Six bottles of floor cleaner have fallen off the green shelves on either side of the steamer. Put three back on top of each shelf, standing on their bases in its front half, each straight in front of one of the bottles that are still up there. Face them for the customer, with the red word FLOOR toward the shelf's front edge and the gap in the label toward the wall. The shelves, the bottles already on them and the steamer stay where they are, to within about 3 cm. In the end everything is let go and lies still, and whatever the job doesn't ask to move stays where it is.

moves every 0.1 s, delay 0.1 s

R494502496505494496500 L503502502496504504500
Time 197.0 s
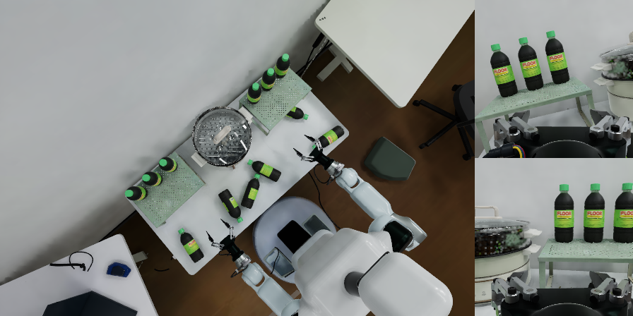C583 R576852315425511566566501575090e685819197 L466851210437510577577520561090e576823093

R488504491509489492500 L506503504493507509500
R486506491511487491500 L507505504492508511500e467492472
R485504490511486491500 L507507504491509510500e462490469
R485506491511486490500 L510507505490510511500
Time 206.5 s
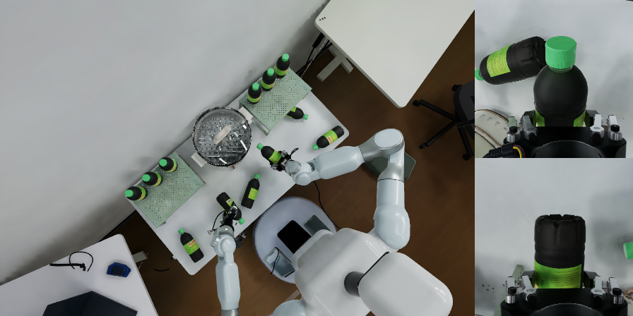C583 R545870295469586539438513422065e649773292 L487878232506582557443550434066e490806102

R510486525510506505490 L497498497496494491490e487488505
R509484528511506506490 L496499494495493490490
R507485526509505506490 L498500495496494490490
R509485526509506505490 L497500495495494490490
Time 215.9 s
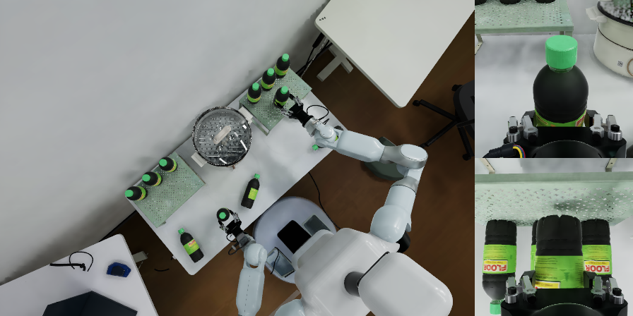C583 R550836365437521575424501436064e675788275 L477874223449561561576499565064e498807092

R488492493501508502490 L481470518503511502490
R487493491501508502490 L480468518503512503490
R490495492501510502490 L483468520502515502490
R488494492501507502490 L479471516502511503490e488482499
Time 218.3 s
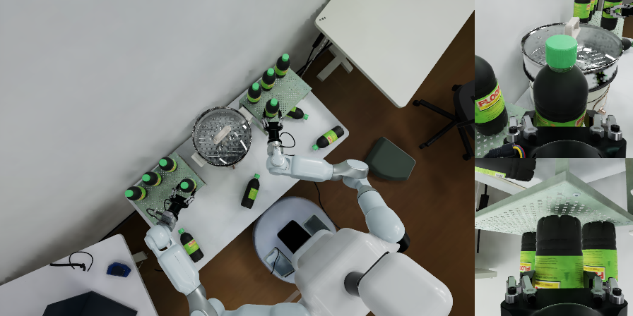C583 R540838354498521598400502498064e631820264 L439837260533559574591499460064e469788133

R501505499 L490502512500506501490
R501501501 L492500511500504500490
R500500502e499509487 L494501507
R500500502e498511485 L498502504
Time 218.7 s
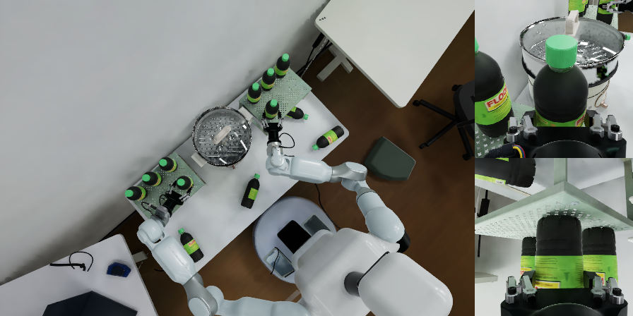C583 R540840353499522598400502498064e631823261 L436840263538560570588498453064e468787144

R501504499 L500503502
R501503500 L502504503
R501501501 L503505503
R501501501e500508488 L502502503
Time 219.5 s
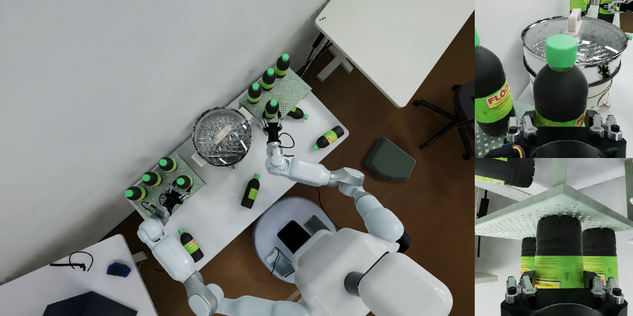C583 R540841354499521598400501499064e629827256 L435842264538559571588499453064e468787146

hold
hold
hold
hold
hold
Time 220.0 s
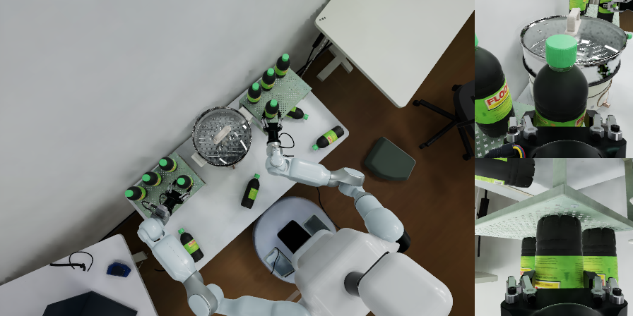C583 R540841354499521598400501499064e629827255 L436842264538559571588499453064e468786146

R501500500500499500526 L500501500500500500527
R501500500500499500526 L500500500500500500527
R501500500500500500523 L500500500500500500524
R501501501500500500507 L500499500500500500508
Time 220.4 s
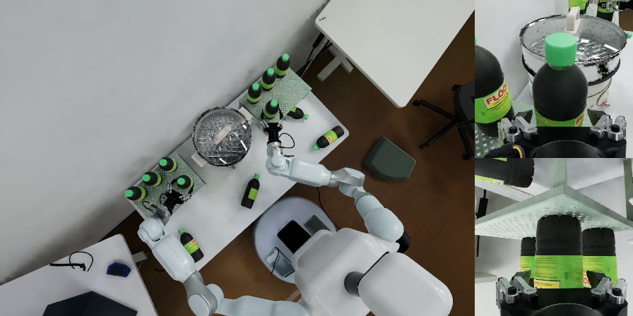C583 R540841353498521598400501498085e629827255 L436842264538560571588499453086e468786146

hold
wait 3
R499496487 L494490492
R498493474501501500500 L488482484
R503497468499497500500 L487482473500499502500
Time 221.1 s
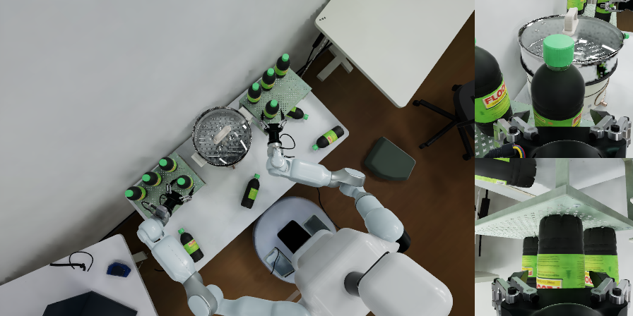C583 R541840351499520598400501499089e631828254 L435841262539560570588498452090e468785144

R508504469497493499500e526511478 L494488467498498502500
R517505473497493498500e533511476 L499494464497498502500
R523512483495492498500 L513503473496498504500
R524514494495489498500 L524511480494497505500
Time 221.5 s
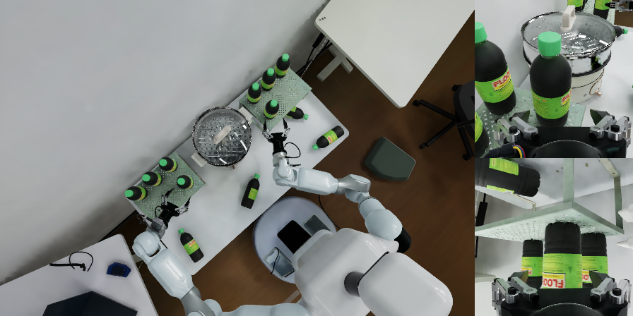C583 R543841339490524596401502490089e640830248 L432837249534563569590500456090e467782131

R529514501496489497500 L534515482494498504500
R521508501498493497500e535491499 L524509489497500502500
R520508504498494497500e531489500 L524511494497500503500
R519512505496491498500 L528513498496498504500
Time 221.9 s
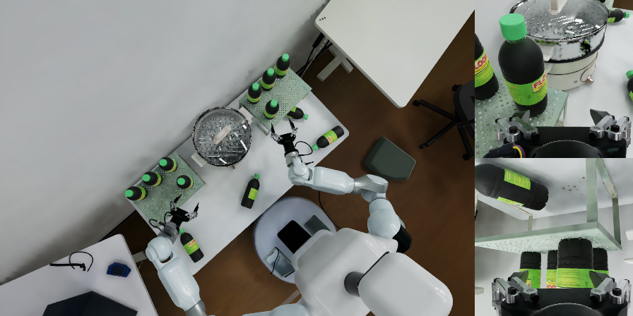C583 R551846338478530593403503476089e657826247 L441841242528570566591502459090e469782118

R526514509496490496500 L538516497495499504500
R520508507498494497500 L527511498497500502500
R519507508498494497500 L527511500497500502500
R517511507496491497500 L528514501496498504500
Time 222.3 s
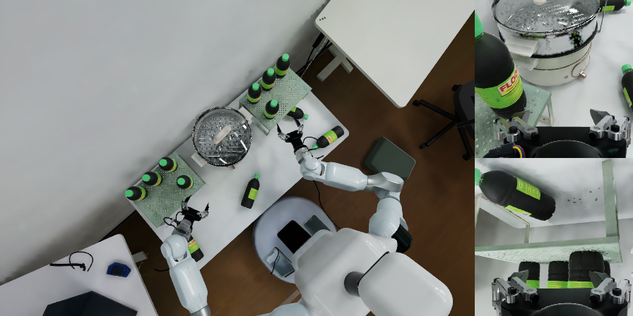C583 R558850340468536587407504464089e669819249 L452846242523574563592504461090e470782113

R524512511496491496500 L538516502495500504500
R517507508498494497500 L527511501497500502500
R516508509498494497500 L526509502498500502500
R515512510496492497500 L530512502496499504500
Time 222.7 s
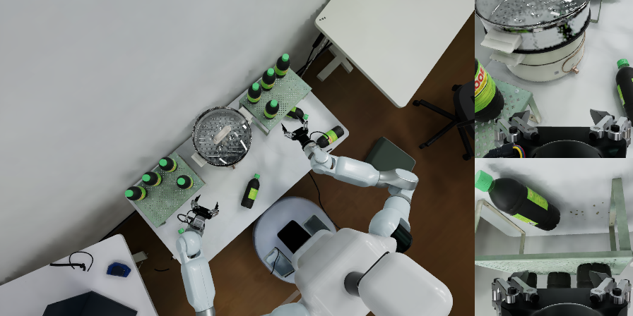C583 R563855342459542581412504453089e679810252 L462851242518579559593507463090e471783111

R521513515496492496500 L538514503496499504500
R515508511498495497500 L529509504e498499503
R517511513497492496500 L528510502497501502500e497497505
R517517515493487496500 L526511501496499505500
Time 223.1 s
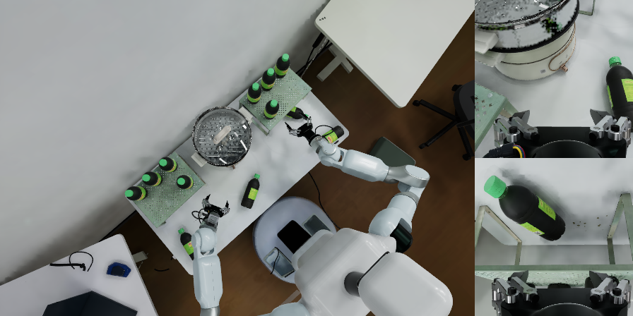C583 R568859344451548573418503443089e686802255 L473856243513582556593509465090e471783113

R526518524493487494500 L536511503496500505500
R525515524494488495500 L537512501495501505500
R522511522494489496500 L533511500495500506500
R519511518494490496500 L535512500495500507500
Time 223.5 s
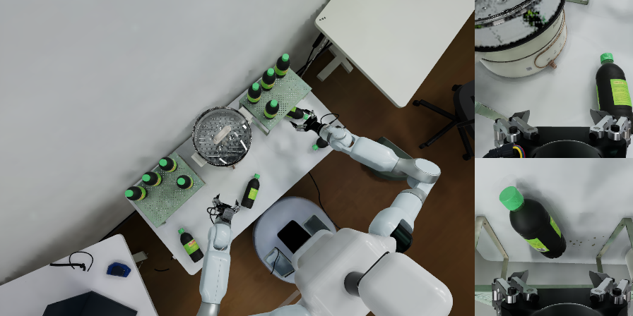C583 R575867350440558555431499427089e689792260 L486860243506586551594513467090e466773120

R514506515496493497500 L528509499496501506500
R513506513496493497500 L529508498495501506500
R512507510495491497500 L530510499494500507500e494476549
R513505513495492497500 L533508500495502506500
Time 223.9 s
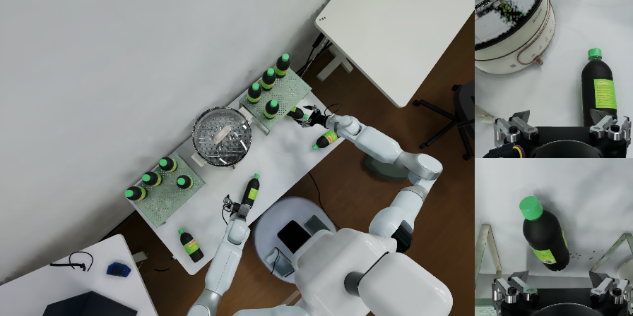C583 R580870353436564542442495419089e688788264 L498865243497589545593519468090e462764135

R512503512495492498500 L528508499495500507500
R511502510495492498500 L527508497495499508500e504491550
R511503510496494498500 L528506499496501507500
R505501508498496499500 L517504500497501504500
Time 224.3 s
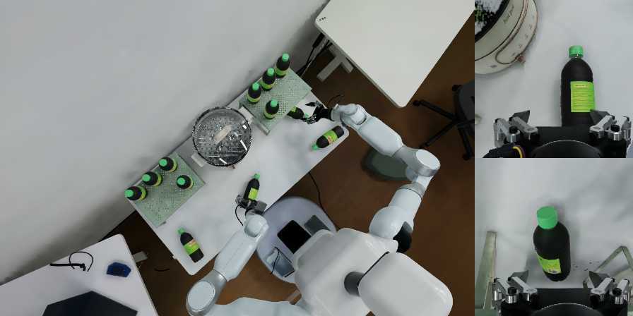C583 R585872355433569528452490413089e685787268 L509868242488591539591526468090e463759154

R504502505497497499500 L514504499497500504500e507492532
R503502502496496499500 L512503500498499505500e509487537
R504502504498496499500 L511502501498500505500
R502501504498497499500 L508502500498500504500
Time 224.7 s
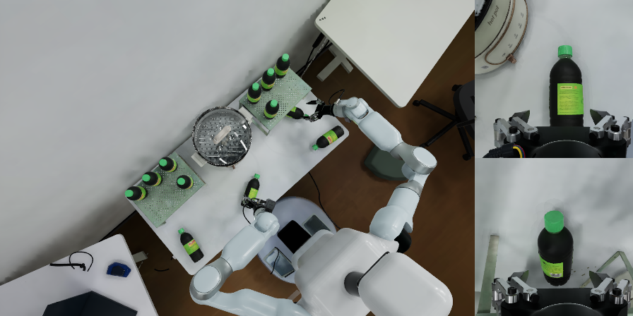C583 R588873357433571521458486410089e682787270 L515869241482592535590530468090e467757167

R502501502498498499500 L508502501498500503500e510487527
R501500502498498499500 L508502501498499502500e512481530
R502502501498498499500 L503500502499500504500
R501501502499498500500 L504501501499500504500
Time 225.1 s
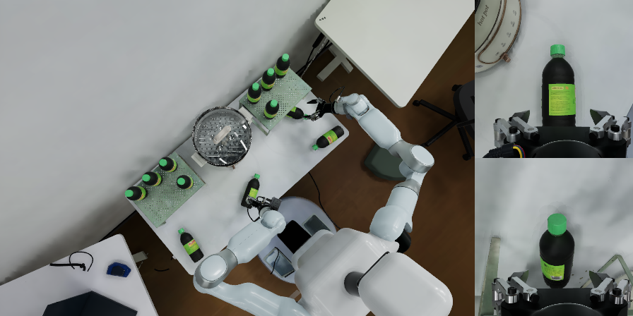C583 R589873357433573516461484409089e680787272 L518870241478592532589533467090e471753177

R501501502 L505501501e513484523
L503501501e510483517
L495498502
L497500501
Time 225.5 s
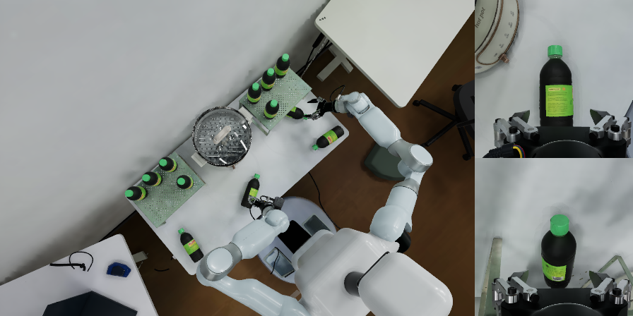C583 R590873358433573515462484409089e679788273 L520871241476592531588534467090e474749184

L499500502
hold
hold
hold
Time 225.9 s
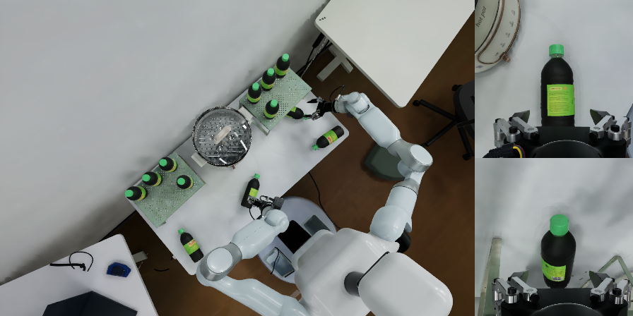C583 R589873358433573515462484409089e678788273 L520871241475592531588535467090e474748183

hold
R490512501 L496501501498500495500
R481523503 L493503502496500490500
R473529502 L485501505496498489500e496476489
R481518501 L489500504498498493500e504474502
R481517502 L487512508
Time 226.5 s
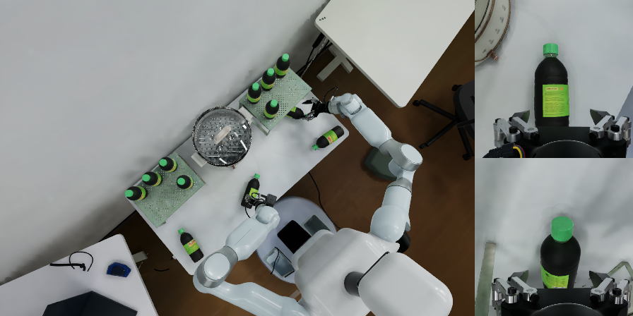C583 R583882359433573515462484409089e671794274 L518872242488596526592520466090e472745180

R480521505 L493529507499500498500
R478521502 L495531506498500498500
R480516501 L494530506e509513517
R484514503 L497533508e510517519
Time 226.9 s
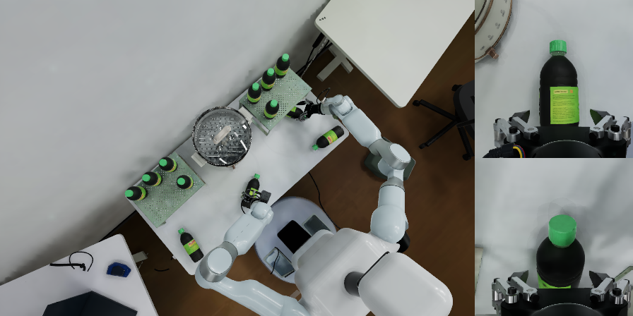C583 R577889360433573515462484409089e663799276 L515881245490596525592518466090e474747184

R489508501499500500460 L496530505
R494503499499500500460 L497524503
R499500501500500500460 L499513502500500499460
R501500501500500500460 L500505500500500499460
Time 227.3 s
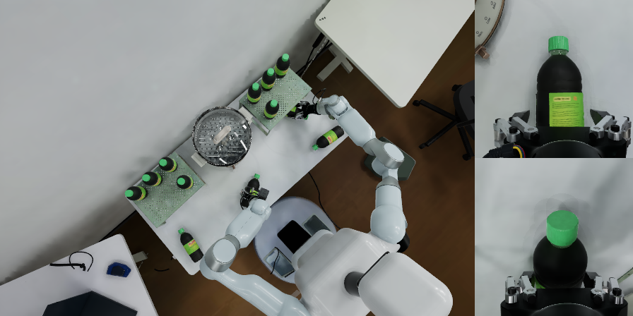C583 R573892361433573514462483409066e658800277 L514891248490596525592518466085e477752189

R501500500500500500460 L500501500500499500460
R501500500500500500460 L500501499500499500460
L500501499500500500460
L501501499500500500460
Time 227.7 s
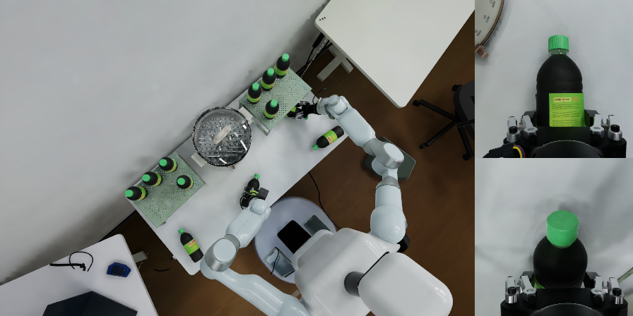C583 R573892361433573514462483409066e658800277 L514892248491596525592518466065e477753189

R509491497
R516482494
R514483498
R511484501 L501492499
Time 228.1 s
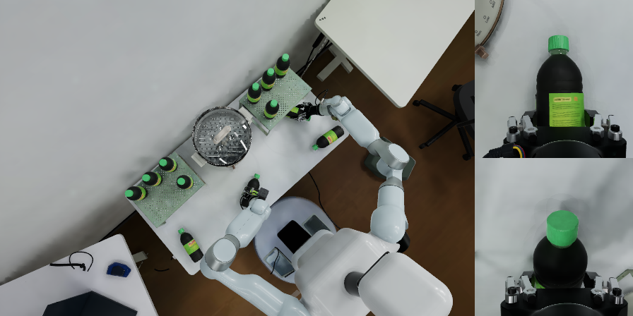C583 R577890358434574513463483409066e663799276 L514892248490596525592518466065e477753189

R510486498 L501484499
R508487498 L500480501
R506490500 L498480506
R502492500 L499484505
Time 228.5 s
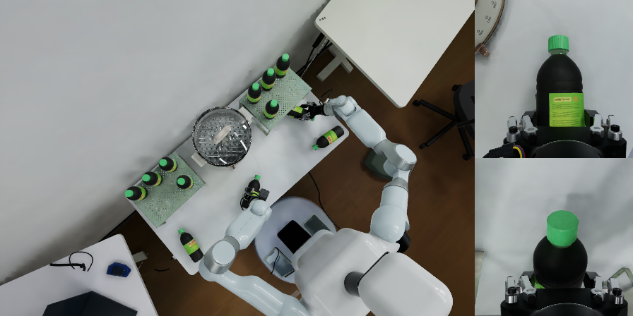C583 R581886357434574514462483409066e668796275 L515888246491597524592517466065e477750188

R501492501 L499487504
R501492502 L499488505e503486503
R501492502 L499488505e504486503
R500493501 L498488504
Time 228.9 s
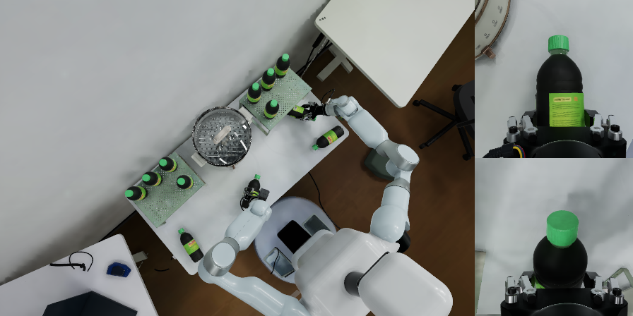C583 R582885357434574514462483409066e670795274 L515884247491597524593517466065e477746187

R500493501 L499490503
R499494501 L499493503
R498494502 L499495503
R498494502 L499496503
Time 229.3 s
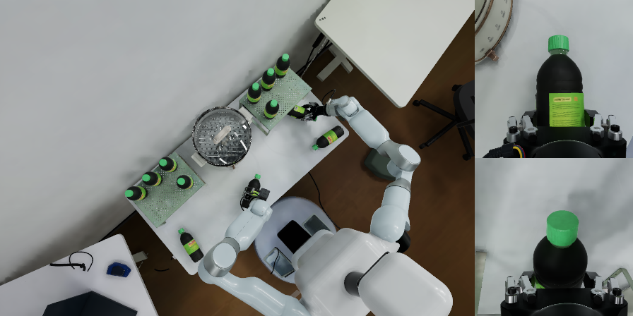C583 R583885356434574514463483409066e671795274 L515882247491597524592518466065e477744187

R497494503 L499496503
R497494503 L499496503
R498496502 L499497503
R498497501 L500498503
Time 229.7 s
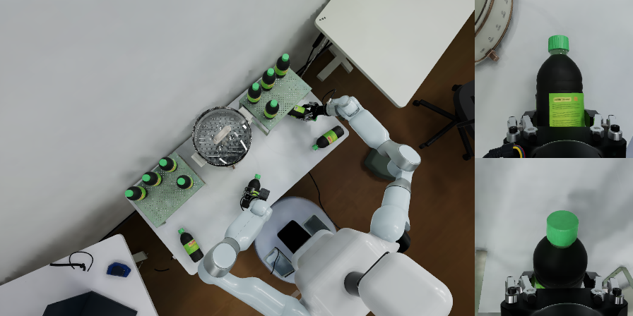C583 R583884356434573514462483409066e671795274 L515881247491596525592518466065e477743187

R499498501 L500498502
R499498501 L499499502
L500499501
hold
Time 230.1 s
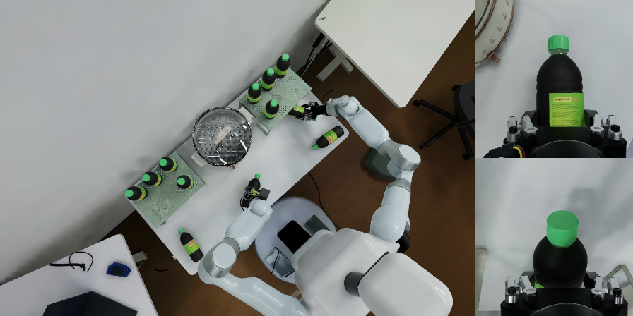C583 R582884357433573514462483409066e672794273 L515881247491596525592518466065e477743186

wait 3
R503498491497506502490 L486495502506498498490
R507496482493511505490 L472490505512497496490
R510500478493509504490 L468492501511496497490
R512503478493509502490 L471493498511496496490
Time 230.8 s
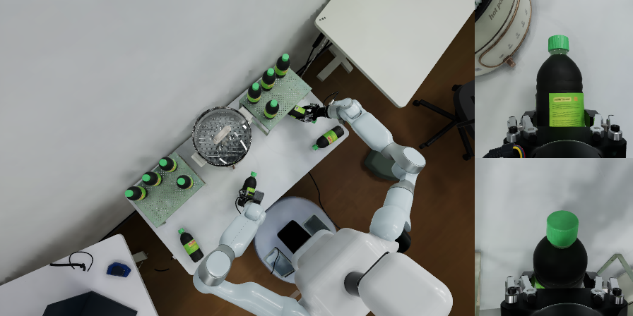C583 R582881353431570517455476414066e677794270 L508878250493593535594518470065e472742179

R509500477492511503490 L472490500513496495490
R507500479493509503490 L472492498510496497490
R507502479492509503490 L473491498511496497490
R506500480491511503490 L472488500514496496490
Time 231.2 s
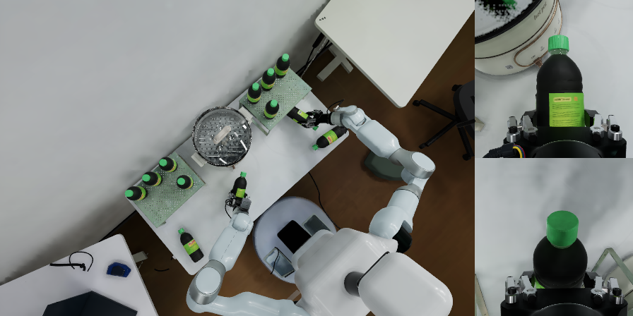C583 R585880347429568521444465425066e684792265 L497874251496586551596517478065e466742165

R504500482493509502490 L472491497511496497490
R502501482492508502490 L473490497511496497490e493509463
R501500482490510502490e510492495 L470486499514496497490e494512458
R500500485491508502490e508491497 L471489497512496497490
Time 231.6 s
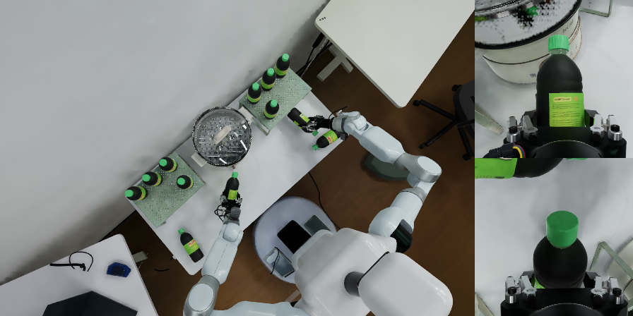C583 R585878341430567524436454439066e689791261 L486869251497575566598516486065e463745151

R499499486492508501490 L474488497511497497490
R499500486490510501490 L472485496513496497490
R496499485491508502490 L470488494512496498490
R496500487491507501490 L472489492511497498490
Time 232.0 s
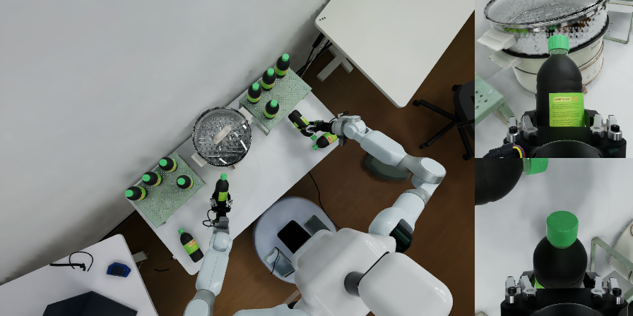C583 R584877337431568525430445455066e692788259 L474863250497562578599514493065e462748137

R495500487490509501490e502495500 L472485493513497498490
R494498488491508502490e502494502 L470485492513496498490e503513472
R496499488491507501490 L471484491512496498490e504514472
R496501489490508501490 L470481491513496498490
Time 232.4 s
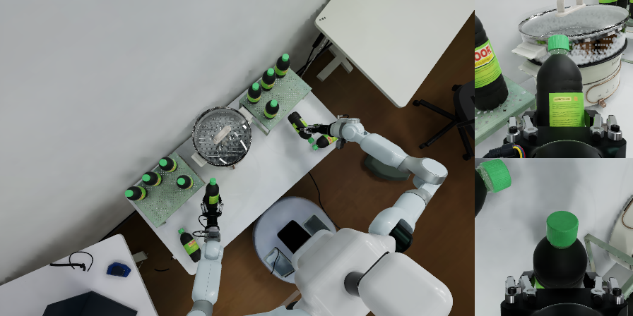C583 R582876334432569525427438472066e693788259 L463857248495548588599511500065e462752127

R494498490490508501490 L470480492513497499490
R493498489489508501490 L471481489512497499490
R492498490488508502490e498499503 L471480488511496499490e507513476
R492498492490507502490e498498504 L474482488510497499490e507514476
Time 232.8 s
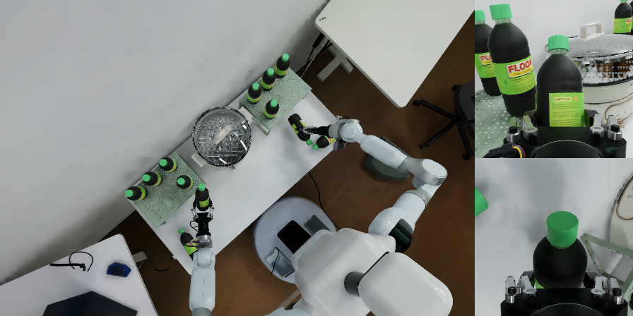C583 R580875331434572523425434492066e692789258 L452849244492532594600508506065e464755119

R493498494490507501490 L475480488510497499490
R492498493488508501490 L474478487510496500490
R492498493490506502490 L478482489508497500490
R491496495490507502490 L478484490507497500490e507511484
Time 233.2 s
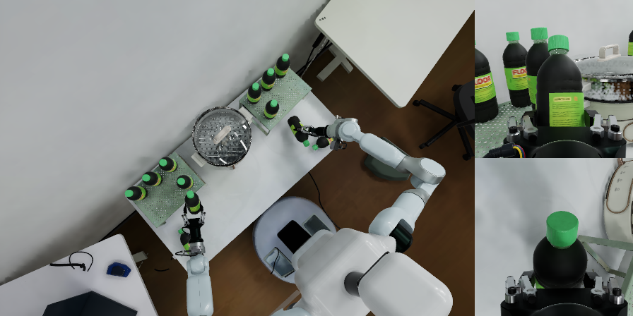C583 R578874329435574519427433512066e691790260 L442842239488520597599506511065e466759111

R491497495487509501490 L474481490508497501490e508513483
R491497496491506501490 L477484491507497501490
R491496497490506502490 L476488492507496500490
R491497495485509502490 L474489492508496500490
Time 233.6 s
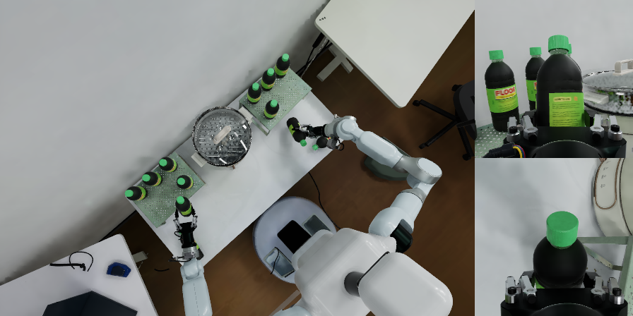C583 R575873328436576514430435530066e689792260 L433836235484511598599504516065e468763107

R489496497483510502490 L468491492508495501490e503517498
R488496497483509502490 L469494494507496501490e506525495
R489496498483509502490 L470496495507496501490
R489496497483509502490 L469497495507495501490
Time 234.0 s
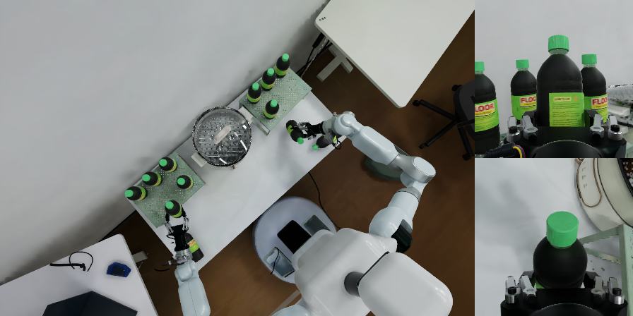C583 R572871327436577505438445555066e684796262 L421833233478501598598503522065e469769106

R489496498483508502490 L471498496508495501490
R488497498482507502490 L472498496508495501490
R488497499482508501490 L473499496507495500490
R488497500482508501490 L474499496506495500490
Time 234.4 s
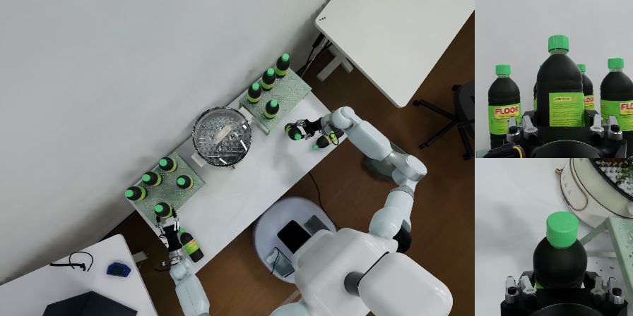C583 R569870327435576494447461575066e678800264 L410833232472492596596501528065e472781107

R488498499482507502490 L476500497506495501490
R489499500482506501490 L478500497506496501490e510529510
R488501499482506501490 L479502497506496501490
R487501500482507502490 L479503496505495501490
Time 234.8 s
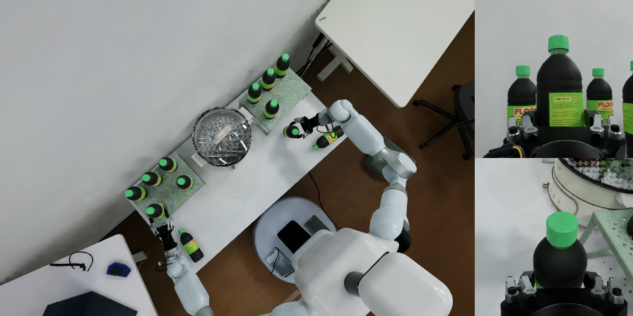C583 R567870328433572481457482588066e670804268 L401833231467484593594499533065e475791111

R491502499489504501490e487498509 L488503497503497501490
R494507499493501501490e491496508 L494504499
R497511499494501500490 L497506500502499501490e509517506
R498512499495501500490 L497506500e510519506
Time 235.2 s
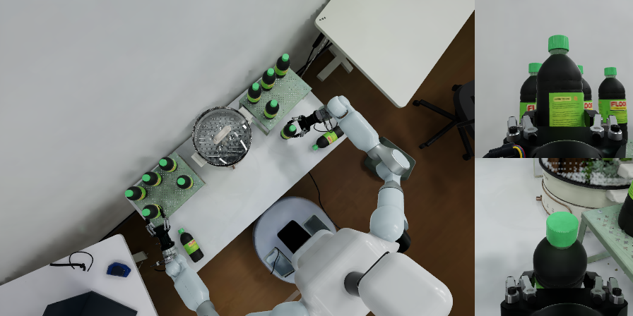C583 R564871329430567475463496593066e664804271 L396835231465481592593499536065e477797115

R495508495496500500490 L497504498
R496507496 L497503498
R498507496e500495504 L500503499
R499509496e502494504 L502504501e508513503
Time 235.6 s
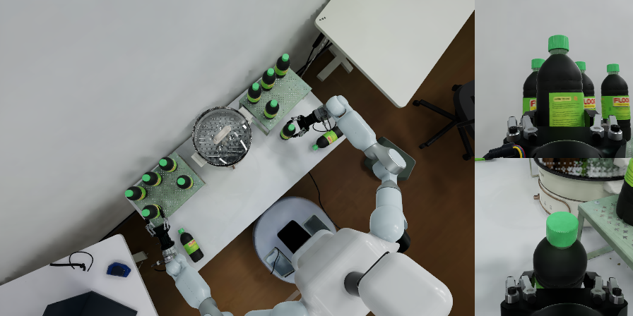C583 R563874329430566473465500594066e661805272 L395838231464481591593499537065e480802117

R502510498 L502504501e510515503
R501506499 L499502499
R500504498 L500502499
R500504496 L501502499
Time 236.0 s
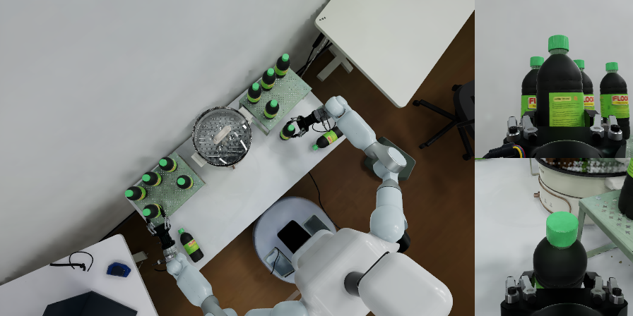C583 R563876329430566473464500593066e661804273 L396839231464480591593499537065e482805118

R500503496 L502502500
R500504496 L502502500
R500504496 L502501500
R500503496
R500503497 L501501500
R500502497
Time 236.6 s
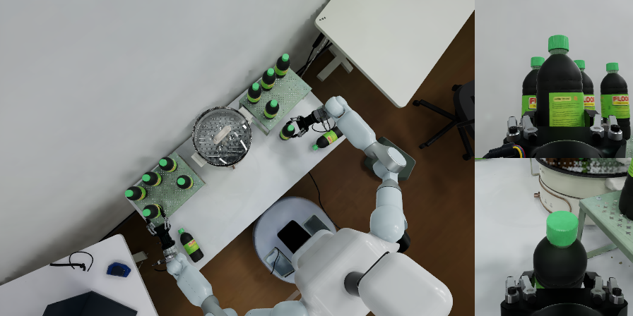C583 R563876329430566473464500593066e661804273 L396839231463479591593499537065e482805117

R501502498
R501502498
R501502499
R501502499
R501502499
R501501499501500500524 L501501500500500499526
R501501499501500500524 L501501500500500499526
R501501499500500500521 L501501501500501500522
R500498503500500500507 L499500500500500500507
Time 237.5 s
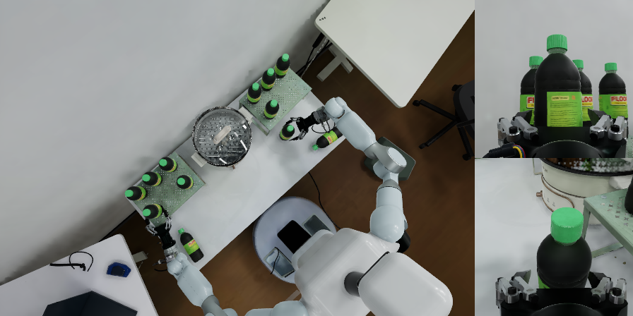C583 R563877327430566473463500593085e661804273 L397839231464480591593498536086e482805117

R499498503 L497499499
R498498502
hold
hold
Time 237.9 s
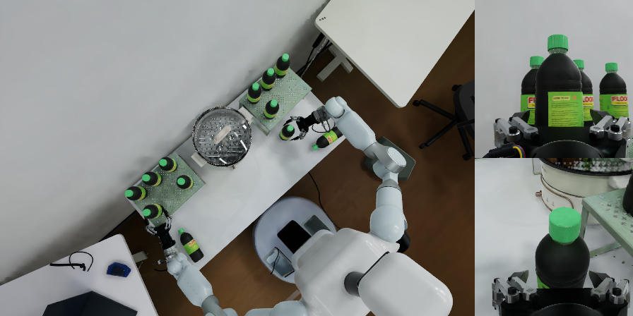C583 R563877328430566473463500593088e662804272 L396839231464479591593498537090e482805117

R499500501500507501500 L498500499498493500500
R499501502500515501500 L498501499497486499500
R504503498499517501500 L506500502498485498500
R506504497499516501500 L508501504498485498500e513508486
R505504498499516501500 L506501503498484498500e516514491
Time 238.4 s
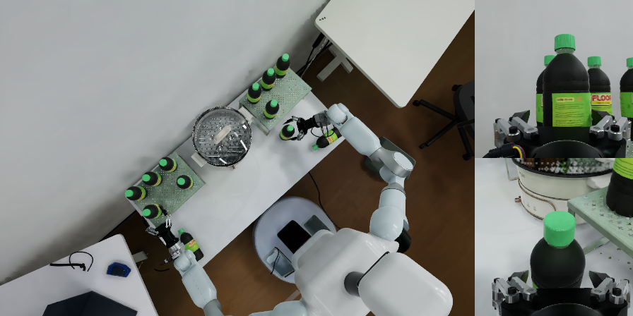C583 R562877330424564488483499599088e669805267 L394839230445484582583499556090e483804112

R504504497499516501500 L502498499500481497500
R503504497500516501500 L504498502499482497500
R503504497500516501500 L505498504499483497500
R502503496499516501500 L504499503499483497500e513520513
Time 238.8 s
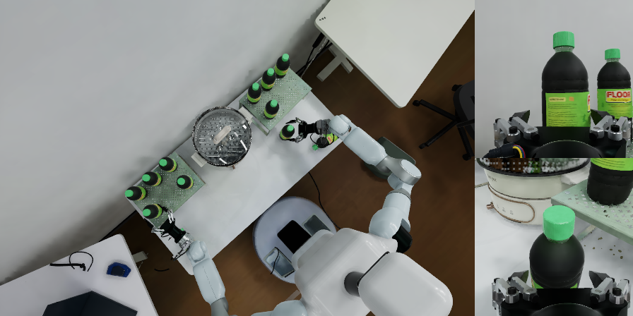C583 R563877332423563508508498600088e678807259 L393840228424488564564499577090e487809111

R501503495499516501500 L503499503499483497500e515523518
R500503495499516502500 L501499499500481497500
R500503495499516502500 L501498500500481497500
R500504496499516502500 L501498502500482497500
